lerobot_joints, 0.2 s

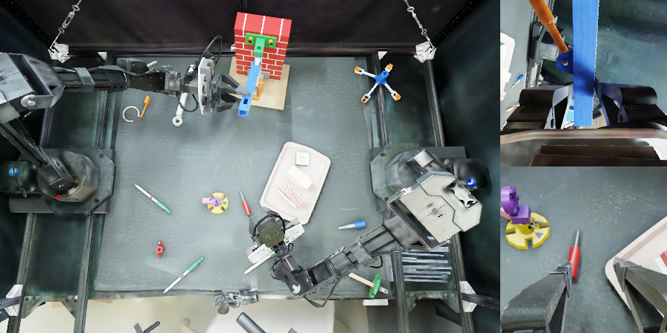R joints 38 32 11 -61 77 128, -103 -43 70, 76 41 -50, 51 -86 7, 34. L joints 39 15 32 57 -64 -145, 163 -7 213, -18 -98 -1, 34 -7 94, 22. Camera -165 -10 877, 23 -1 -97, -1 -100 1
{"right_j1.pos": 37.7, "right_j2.pos": 31.5, "right_j3.pos": 10.5, "right_j4.pos": -61.1, "right_j5.pos": 77.3, "right_j6.pos": 127.6, "right_grip.pos": 56, "left_j1.pos": 39.0, "left_j2.pos": 14.8, "left_j3.pos": 31.9, "left_j4.pos": 57.3, "left_j5.pos": -63.9, "left_j6.pos": -144.9, "left_grip.pos": 35}

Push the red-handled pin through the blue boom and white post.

{"right_j1.pos": 37.5, "right_j2.pos": 33.2, "right_j3.pos": 9.9, "right_j4.pos": -62.4, "right_j5.pos": 76.7, "right_j6.pos": 129.7, "right_grip.pos": 55, "left_j1.pos": 38.9, "left_j2.pos": 14.9, "left_j3.pos": 31.7, "left_j4.pos": 57.2, "left_j5.pos": -64.3, "left_j6.pos": -144.7, "left_grip.pos": 0}
